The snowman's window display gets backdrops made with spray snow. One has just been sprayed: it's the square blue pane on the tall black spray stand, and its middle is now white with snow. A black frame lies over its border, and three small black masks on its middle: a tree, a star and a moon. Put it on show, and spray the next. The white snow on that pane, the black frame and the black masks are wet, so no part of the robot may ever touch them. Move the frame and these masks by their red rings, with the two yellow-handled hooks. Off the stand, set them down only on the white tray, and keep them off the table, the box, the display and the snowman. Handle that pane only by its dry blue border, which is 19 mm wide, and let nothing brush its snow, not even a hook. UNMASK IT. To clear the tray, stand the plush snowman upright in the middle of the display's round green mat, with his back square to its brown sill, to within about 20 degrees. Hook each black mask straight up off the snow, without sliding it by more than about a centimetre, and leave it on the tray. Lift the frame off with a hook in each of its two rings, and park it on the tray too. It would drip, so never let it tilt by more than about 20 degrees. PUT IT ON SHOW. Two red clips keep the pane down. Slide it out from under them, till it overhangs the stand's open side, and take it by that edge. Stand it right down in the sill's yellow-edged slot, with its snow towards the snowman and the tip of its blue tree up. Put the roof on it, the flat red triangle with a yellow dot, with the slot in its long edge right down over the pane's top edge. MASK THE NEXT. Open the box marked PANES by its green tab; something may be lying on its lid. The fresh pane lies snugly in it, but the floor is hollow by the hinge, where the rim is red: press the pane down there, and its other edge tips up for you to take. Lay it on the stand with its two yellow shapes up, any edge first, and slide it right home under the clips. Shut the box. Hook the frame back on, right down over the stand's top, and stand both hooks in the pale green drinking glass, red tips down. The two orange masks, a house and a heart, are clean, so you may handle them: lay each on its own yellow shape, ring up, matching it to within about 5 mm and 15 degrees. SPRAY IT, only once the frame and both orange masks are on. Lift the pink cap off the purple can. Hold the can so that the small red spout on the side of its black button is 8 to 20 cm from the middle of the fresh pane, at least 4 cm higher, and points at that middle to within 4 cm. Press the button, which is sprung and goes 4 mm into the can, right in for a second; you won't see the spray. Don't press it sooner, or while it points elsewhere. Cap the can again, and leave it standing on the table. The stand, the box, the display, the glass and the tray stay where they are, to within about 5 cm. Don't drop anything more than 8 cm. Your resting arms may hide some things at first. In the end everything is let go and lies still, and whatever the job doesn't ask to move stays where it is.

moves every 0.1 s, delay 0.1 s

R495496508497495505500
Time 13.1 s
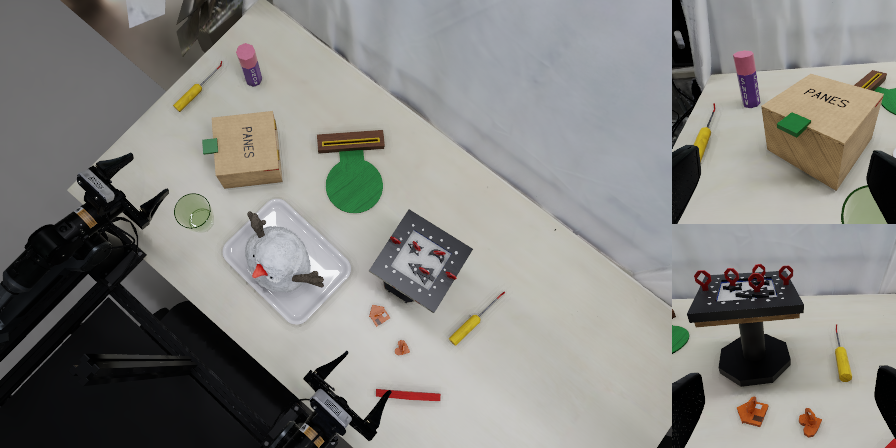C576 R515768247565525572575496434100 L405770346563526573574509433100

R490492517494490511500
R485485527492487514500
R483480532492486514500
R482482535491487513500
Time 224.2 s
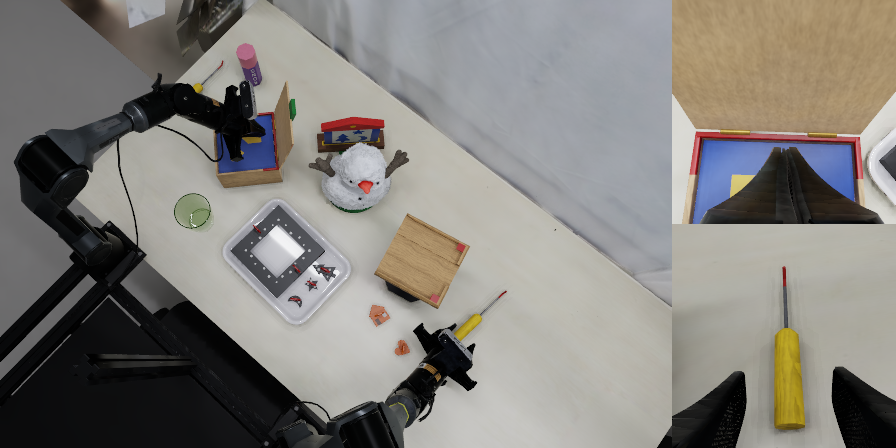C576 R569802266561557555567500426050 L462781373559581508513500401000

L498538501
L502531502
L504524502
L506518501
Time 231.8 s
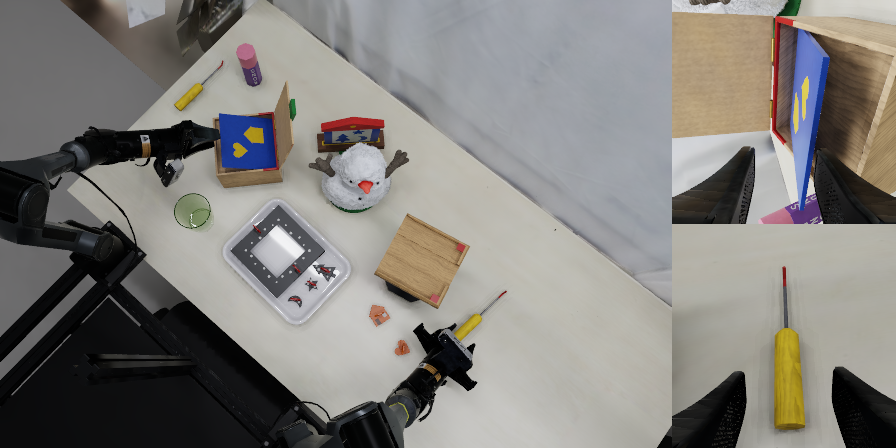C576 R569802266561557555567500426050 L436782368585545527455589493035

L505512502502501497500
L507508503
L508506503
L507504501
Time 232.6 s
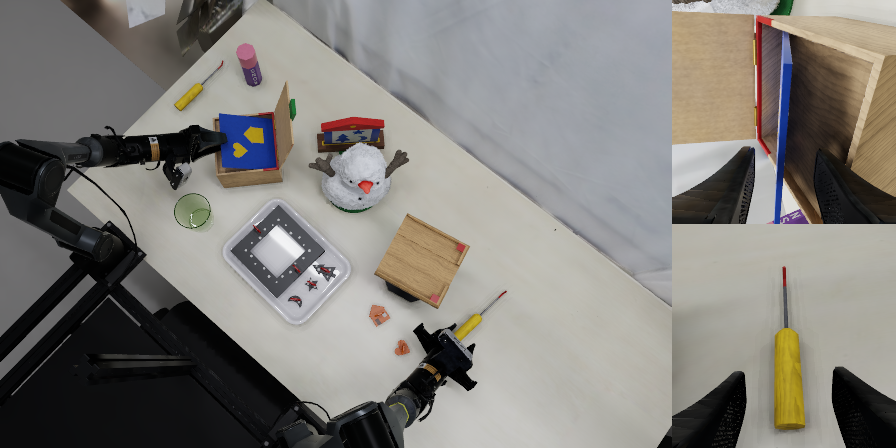C576 R569802266561557555567500426050 L439788369586543527458590493035

L509500504
L506498505502501500465
L504497504502501500465
L503497503502501500481
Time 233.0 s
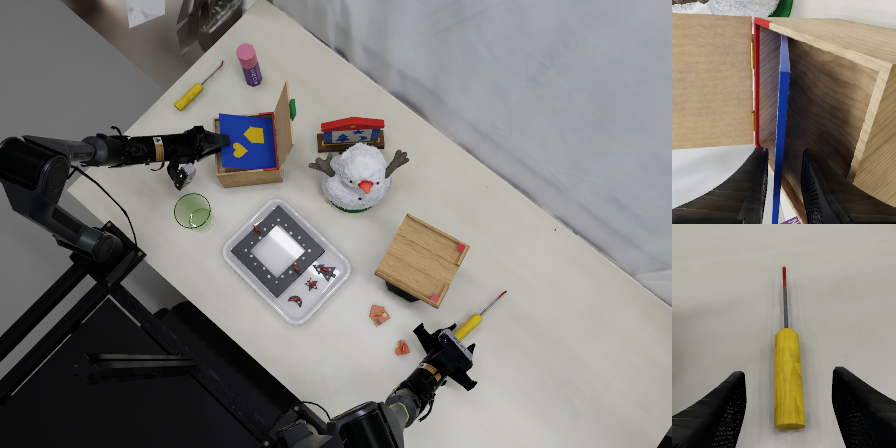C576 R569802266561557555567500426050 L441788369587541527459591494004

L501500503
L501500503
L501500502
L501500502
L501500502
L501500502
L501500502
L501500502
L501500503
L501500502
L501500502
L492495502
L483491502
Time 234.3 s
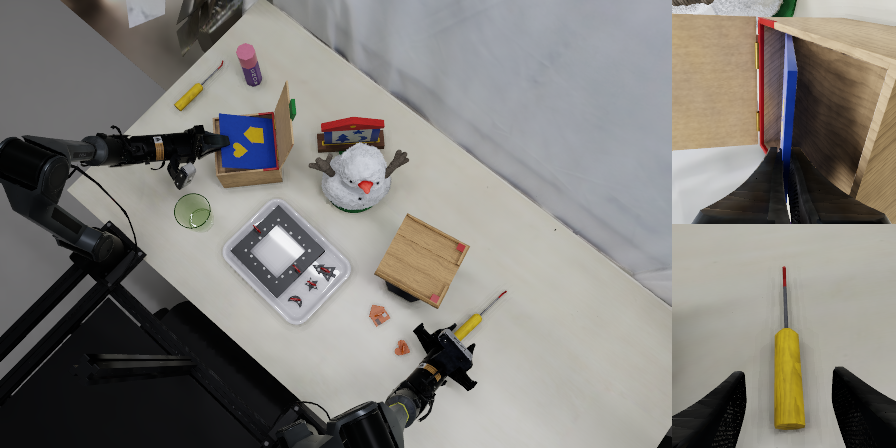C576 R569802266561557555567500426050 L441788369587542526458591494004

L484478501
L488467499
L497456496501500499497
L503449493502501497497
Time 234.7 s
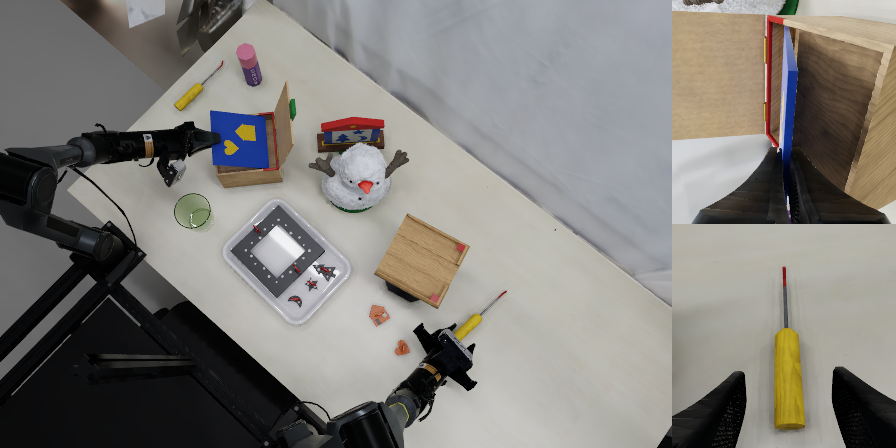C576 R569802266561557555567500426050 L437780369587543526457590494004

L512445482505503492497
L520443470508505488497
L524442461509507485497
L525443457508507483497
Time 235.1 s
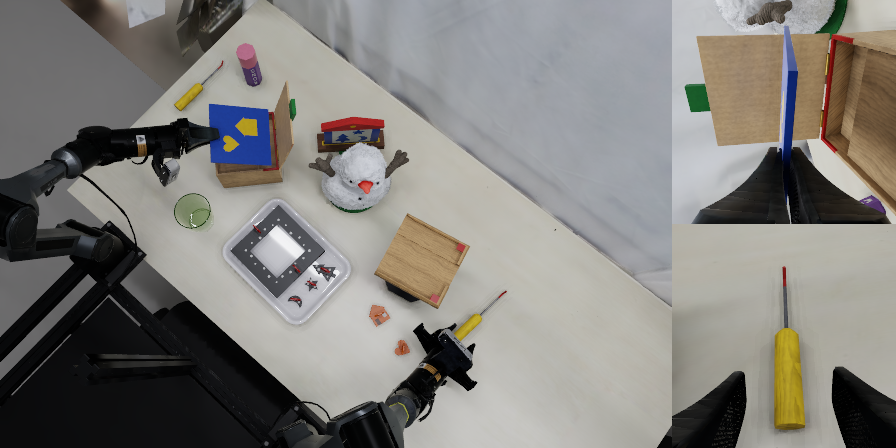C576 R569802266561557555567500426050 L441765363591534525465594501004

L527457461504508485497
L529469467500509488497
L530477473499509490497
L520482484500506493497
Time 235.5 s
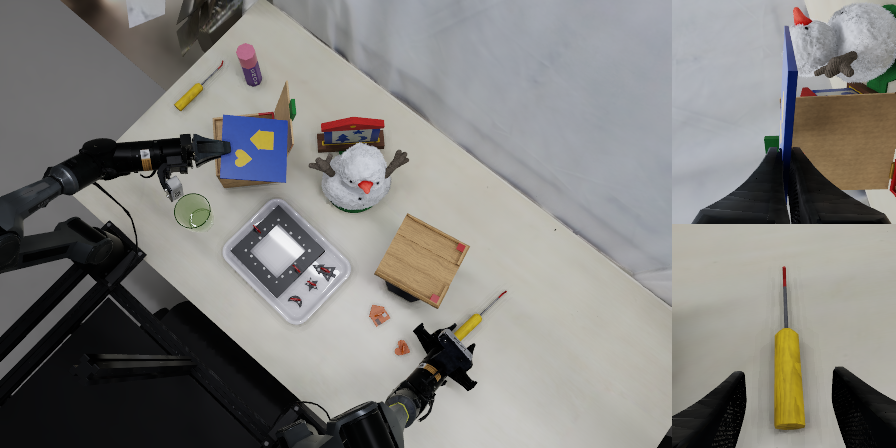C576 R569802266561557555567500426050 L451753350597519516479598507004

L524489487499506495497
L531496487498508497497
L538499484497510497497
L529497489498507498497
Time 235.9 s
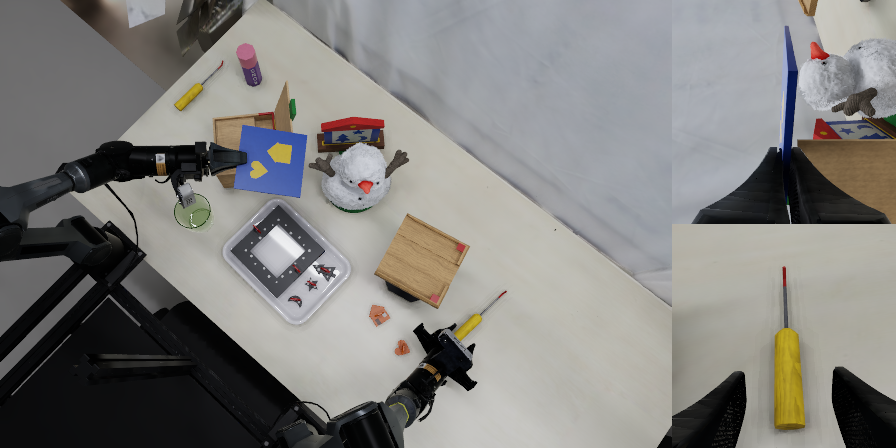C576 R569802266561557555567500426050 L459752345598516507483598505004

L529498487498506497497
L532500484498507497497
L537502482497509497497
L527498487498507497497
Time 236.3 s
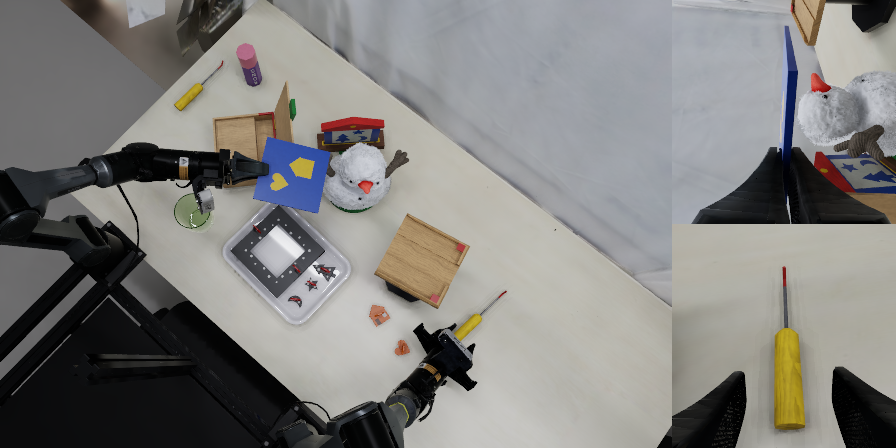C576 R569802266561557555567500426050 L470755340599517498483599502004

L527497485498507496497
L531497480498508495497
L537498476498509494497
L527495482498506494497
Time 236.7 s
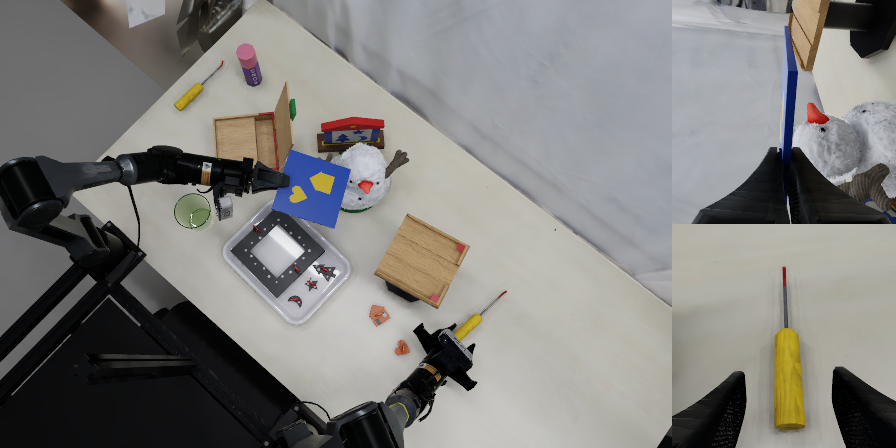C576 R569802266561557555567500426050 L479759335598517489483599500004

L527494481498506494497
L530495479498506494497
L535497475498508494497
L526494481498506494497
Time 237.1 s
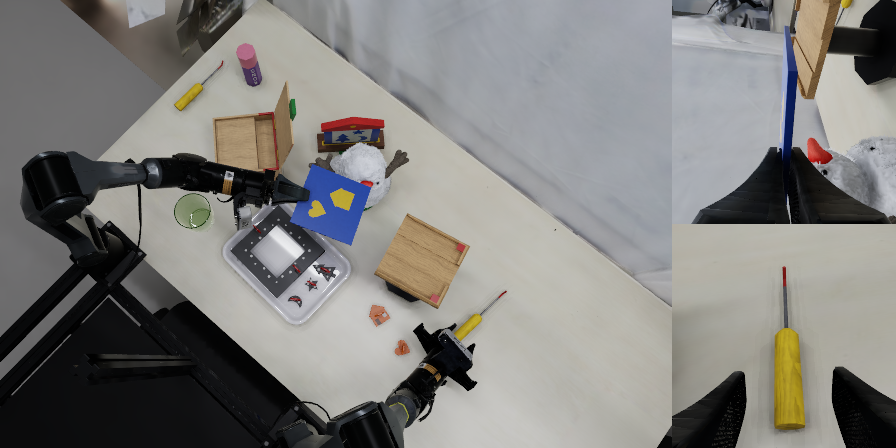C576 R569802266561557555567500426050 L491763327597514481485599498004

L526494480498505493497
L529495478498505493497
L534496474498506492497
L525494480498505493497
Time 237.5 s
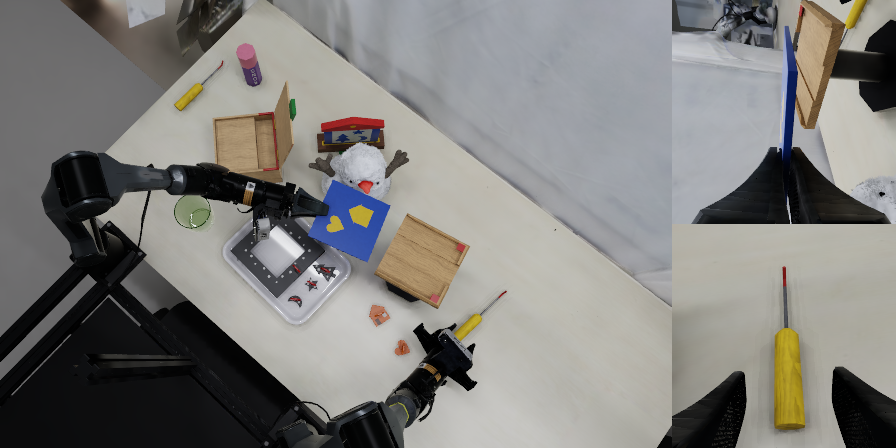C576 R569802266561557555567500426050 L498765321596512476487599496004

L525494480498504493497
L528496478498504493497
L532497474498505492497
L524495480498504493497
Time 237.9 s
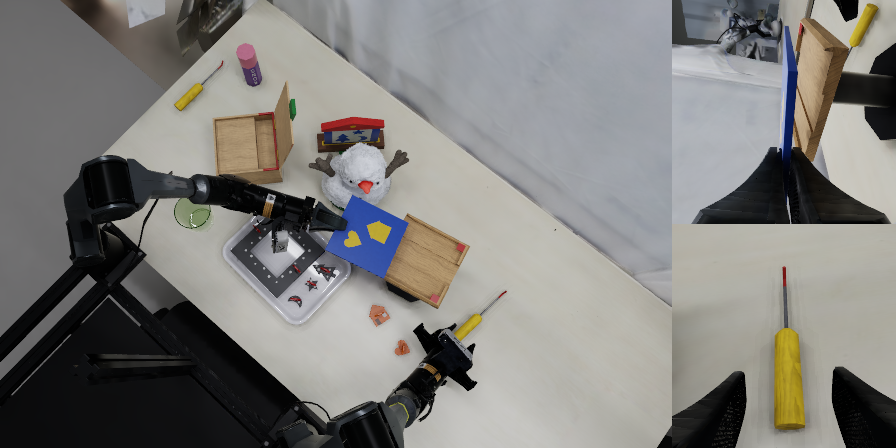C576 R569802266561557555567500426050 L508769315596509472489599494004

L523496484498503493497
L524496486498503493497
L525496487498503493497
L519494489499502493497
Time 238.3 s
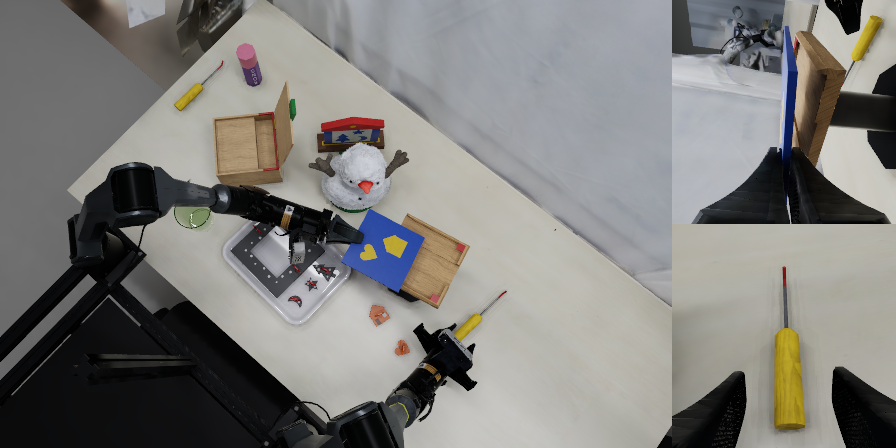C576 R569802266561557555567500426050 L516774309595506469491599492004

L512491498499501494497
L508489506500501495497
L507488509500501495497
L506488510500501495497
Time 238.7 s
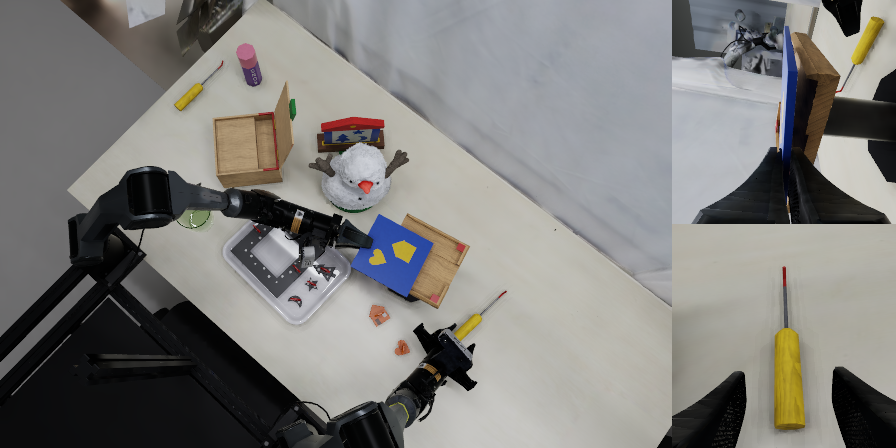C576 R569802266561557555567500426050 L520776309595505468492599492004

L504488509499501495497
L504488508499501496497
L504488507500501496497
L504488508500501495497
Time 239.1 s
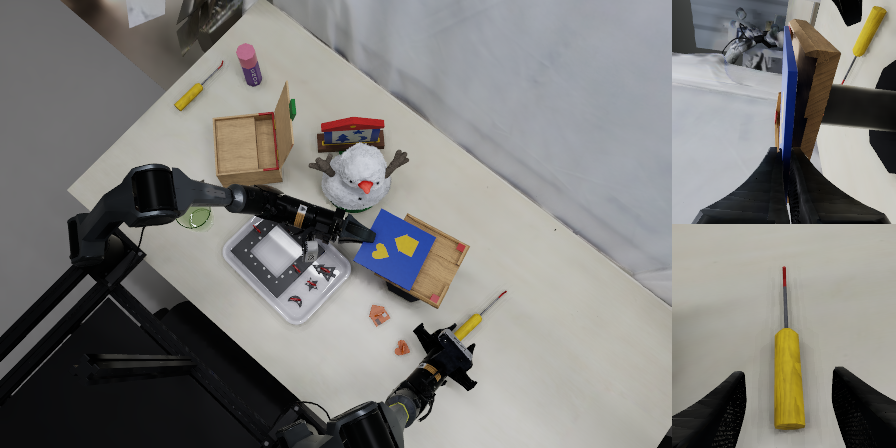C576 R569802266561557555567500426050 L521777312595504468493599491004

L503488506500501496497
L501487503500501496497
L500487501500501496497
L500487501500501496497
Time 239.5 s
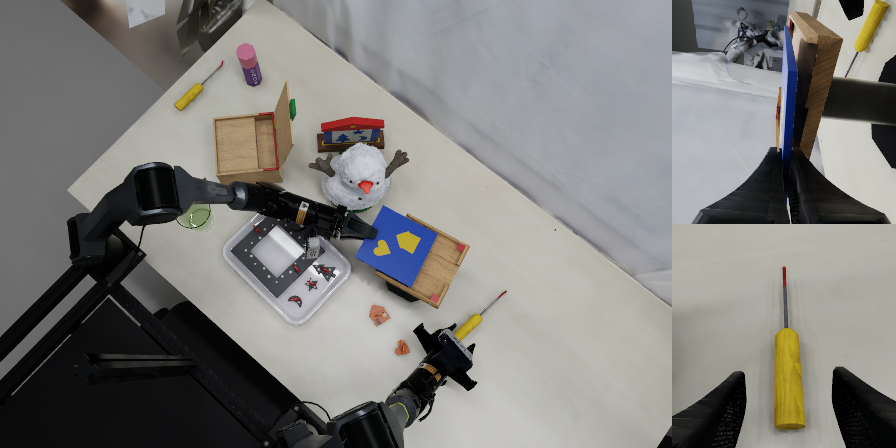C576 R569802266561557555567500426050 L522777313595504468493599492004

L501487501500501496497
L500487501500501496497
L500488500500501497497
L500490500
L500492499
L500493500
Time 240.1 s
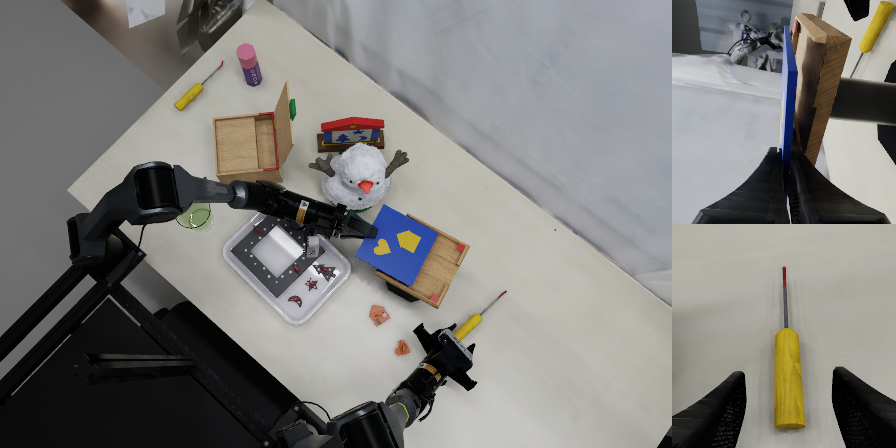C576 R569802266561557555567500426050 L522775313595502467495600492004

L500496500
L500498500
hold
hold
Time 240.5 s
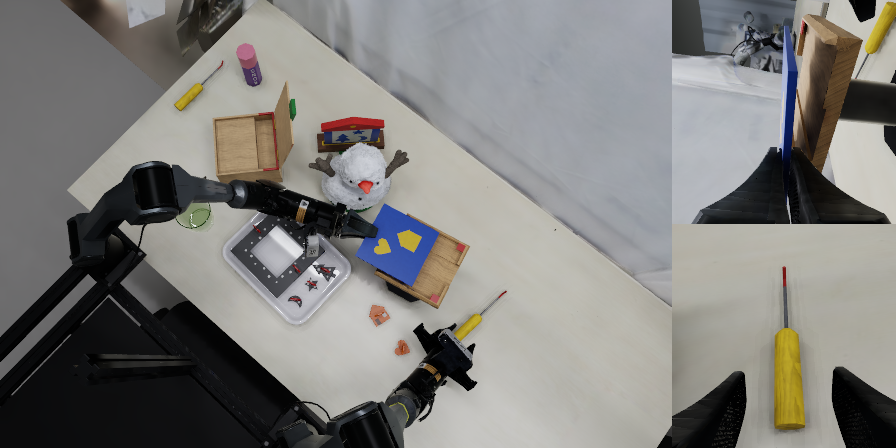C576 R569802266561557555567500426050 L522774313595501467496600492004

hold
L500502496
L499504493
L499506492
L499507491500499500497
L499511492
L499514494
L500517496
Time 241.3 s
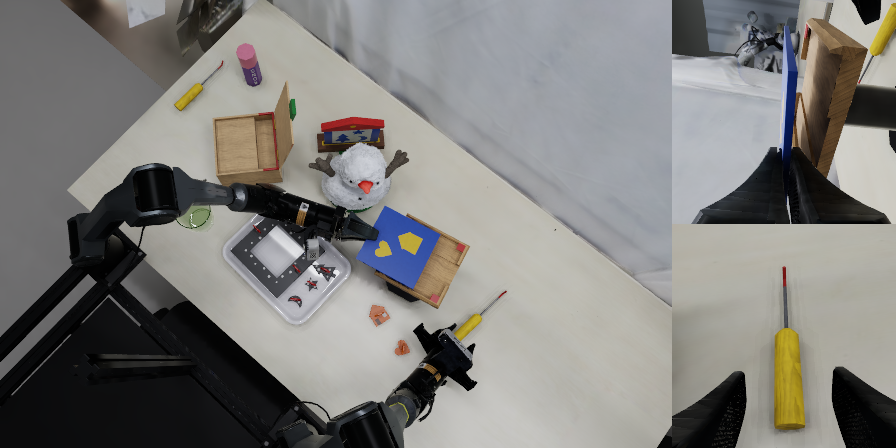C576 R569802266561557555567500426050 L522774312595499468498600492004

L500518496
L499516496
L499512496
L499510497
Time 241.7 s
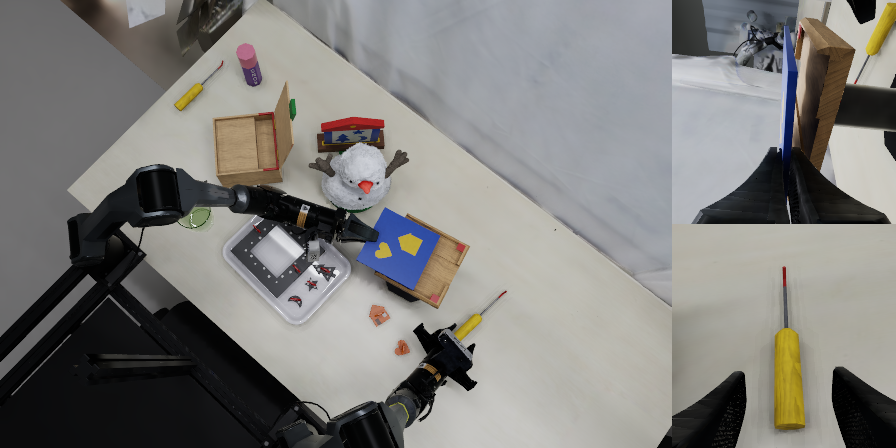C576 R569802266561557555567500426050 L523776311595499468498600492004

L499510497
L499510497
L499509497
L499507498
L499504500
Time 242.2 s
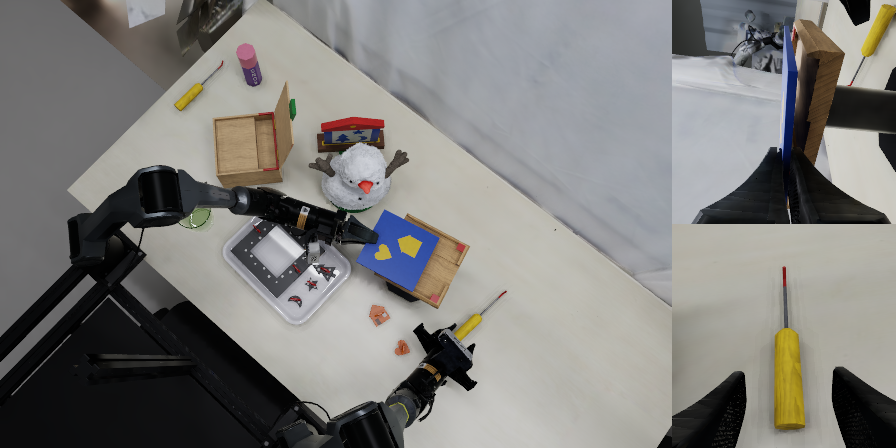C576 R569802266561557555567500426050 L522778311595500468497600492004

hold
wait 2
L503500504
L505500507
L508501507501499499497
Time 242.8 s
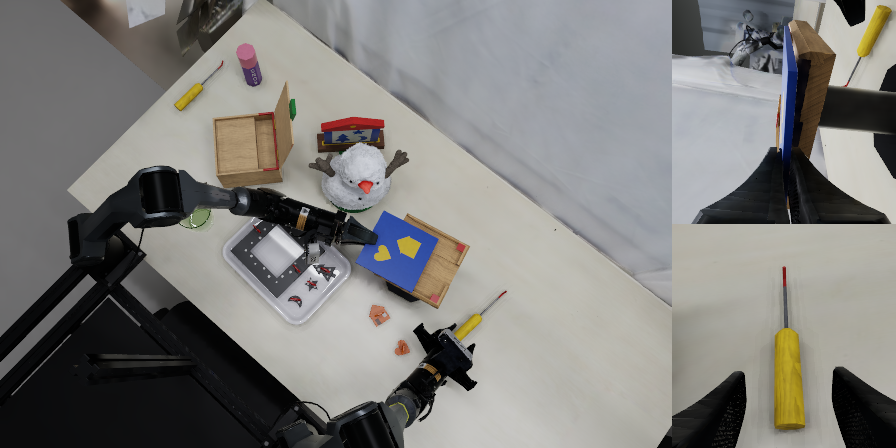C576 R569802266561557555567500426050 L522778311595501468496600492004

L511501506503500498497
L510502502505500497497
L509502500506500497497
L507502498507500497497
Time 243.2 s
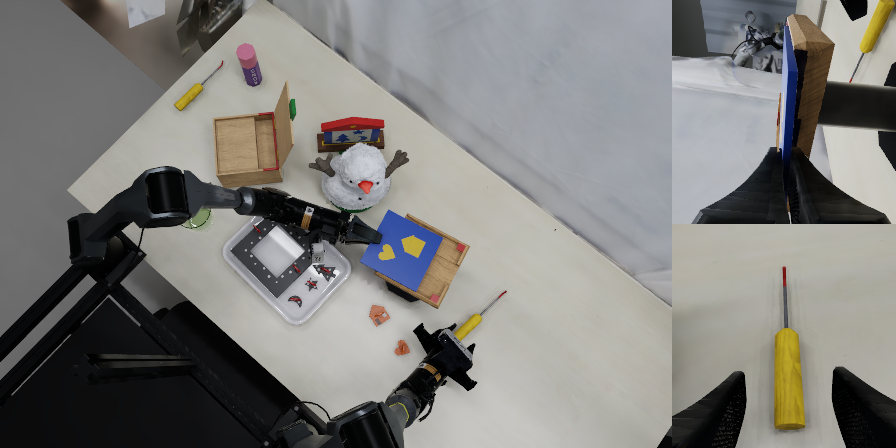C576 R569802266561557555567500426050 L525779311595499468499600495004

L508502497505499498497
L509501495503500499497
L507499496
L505499497
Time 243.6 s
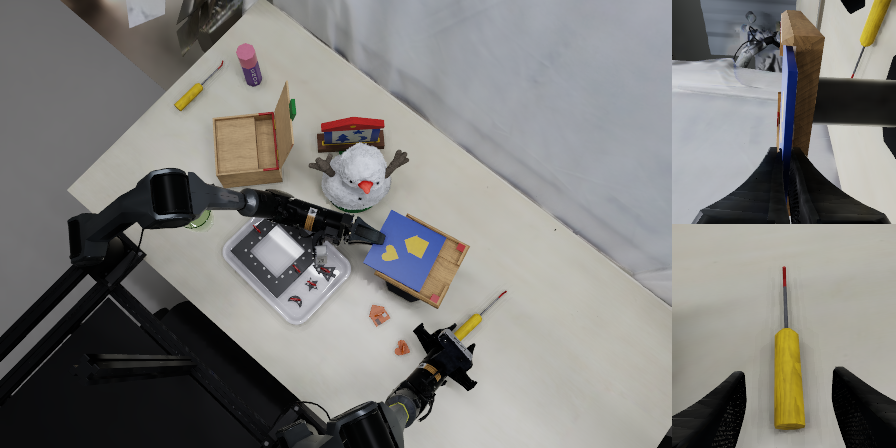C576 R569802266561557555567500426050 L527780311595498468501600498004

L503499498
L503499498
L503499498
L503499498
L502499498
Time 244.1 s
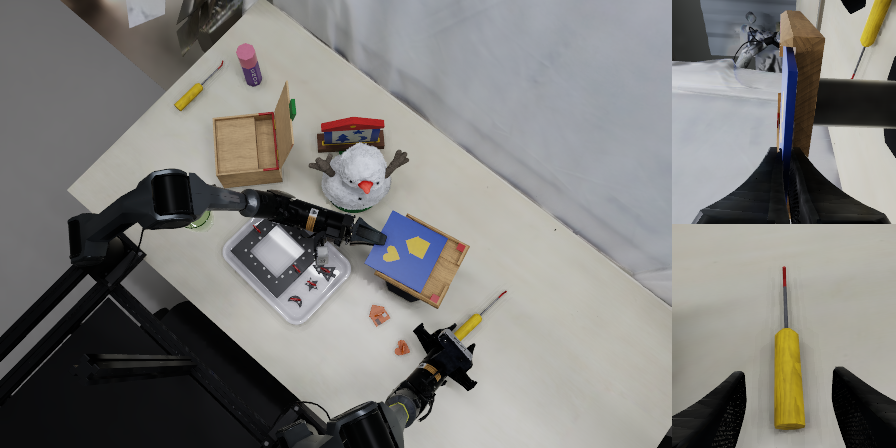C576 R569802266561557555567500426050 L527780311595499468501600499004

hold
hold
hold
hold
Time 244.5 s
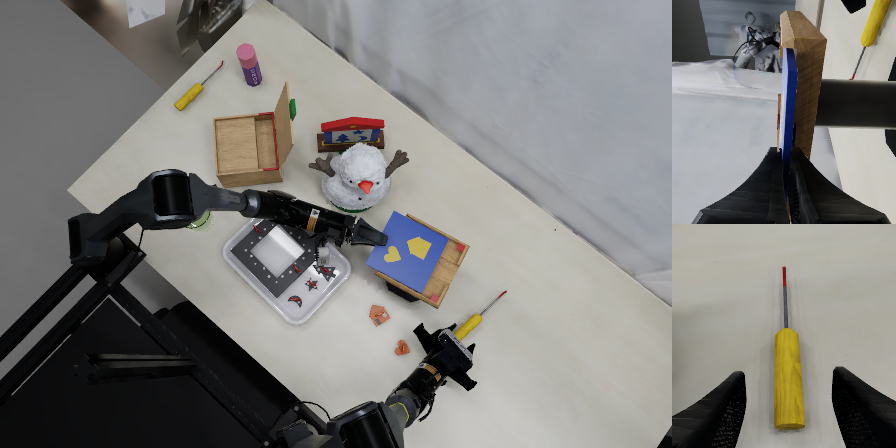C576 R569802266561557555567500426050 L528780310595499468501600499004

L500500500500500500527
L500500500500500500527
L500500500500500500518
hold
hold
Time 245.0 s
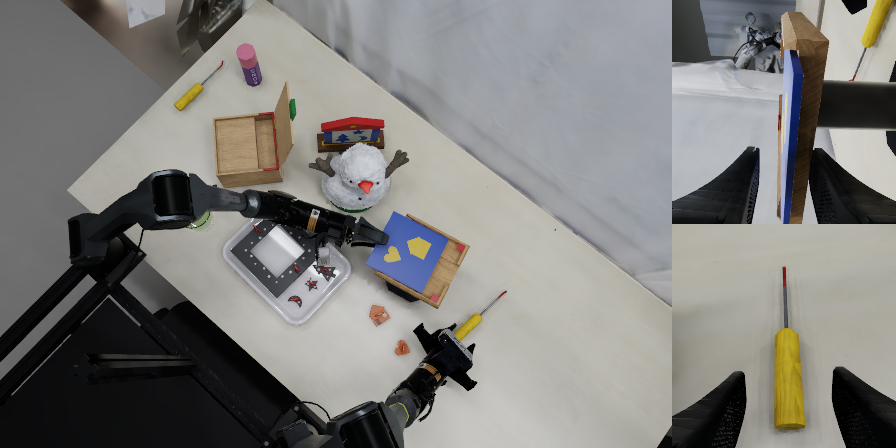C576 R569802266561557555567500426050 L528780310595499468501600499030

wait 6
L492502506
L485504511
L482504512
L483501513
